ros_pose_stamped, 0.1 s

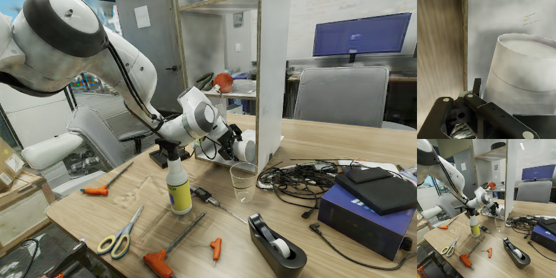R 803 5 69, 48 -32 -82, 87 8 48, 77. Camera 125 -341 486, 73 54 -42, 56 -82 -8
pose: {position: {x: 0.8029, y: 0.0050, z: 0.0693}, orientation: {x: 0.675, y: 0.673, z: 0.057, w: 0.296}}
gripper: {position: 0.0775}

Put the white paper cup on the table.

pose: {position: {x: 0.7818, y: 0.0137, z: 0.0743}, orientation: {x: 0.691, y: 0.670, z: 0.033, w: 0.269}}
gripper: {position: 0.0769}
